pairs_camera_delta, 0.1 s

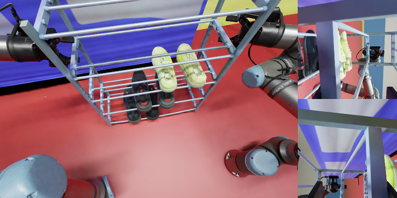R 270 -259 521, -93 -26 26, 14 40 90, 87. L -247 -168 486, 95 -8 30, 23 -45 -86, 87. Camera 928, 0 -43 -90

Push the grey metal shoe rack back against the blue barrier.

R: position x=-8 y=-33 z=+16 rotation rx=+0.0 ry=-0.3 rz=-0.7 grip=+1 | L: position x=-6 y=-27 z=+13 rotation rx=-0.5 ry=-0.3 rz=-1.0 grip=+1
